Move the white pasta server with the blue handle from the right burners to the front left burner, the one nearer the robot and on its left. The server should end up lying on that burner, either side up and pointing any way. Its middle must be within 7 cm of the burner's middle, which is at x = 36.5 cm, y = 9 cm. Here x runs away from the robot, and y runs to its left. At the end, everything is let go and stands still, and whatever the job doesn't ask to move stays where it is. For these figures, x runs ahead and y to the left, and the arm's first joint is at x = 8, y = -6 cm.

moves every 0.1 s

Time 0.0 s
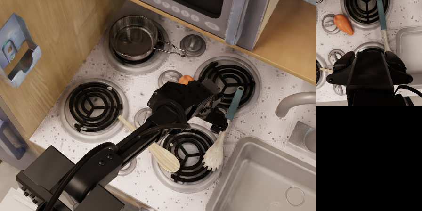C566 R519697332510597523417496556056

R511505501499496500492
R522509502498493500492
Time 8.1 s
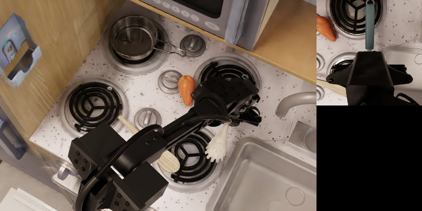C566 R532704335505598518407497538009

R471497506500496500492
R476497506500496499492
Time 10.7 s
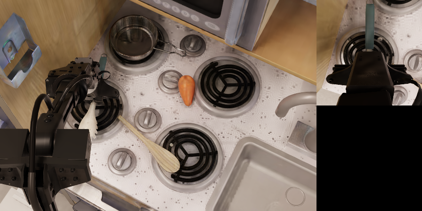C566 R471712348501598521401498513009

R497513497
R497509497498499500519
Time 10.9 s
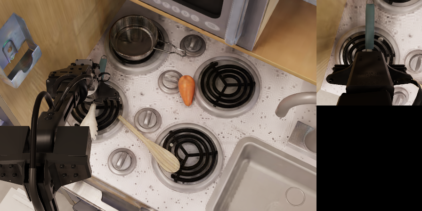C566 R471713348501598521401498513010

R497507497498499500519
R497506497498499500514
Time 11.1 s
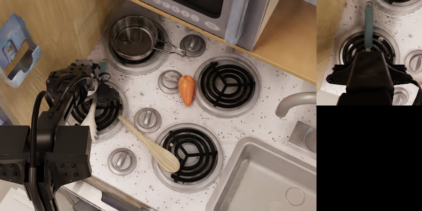C566 R471713348501598520401498513025

R497506497
R497506497
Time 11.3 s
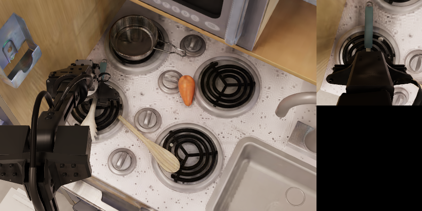C566 R471713348501598520401498513026

R497506496
R497506497
R497495498
R498484498
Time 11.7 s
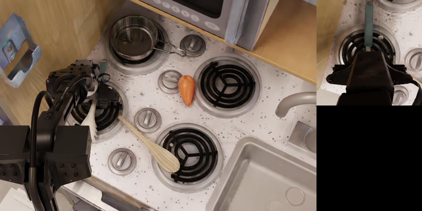C566 R471713347501598517401499513026

R498471496499499500513
R498460496501499500513
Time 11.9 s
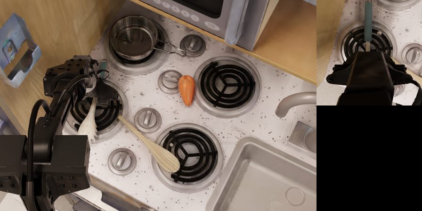C566 R471707346501599516401499514035

R498466494502499500518
R499475492502499500512
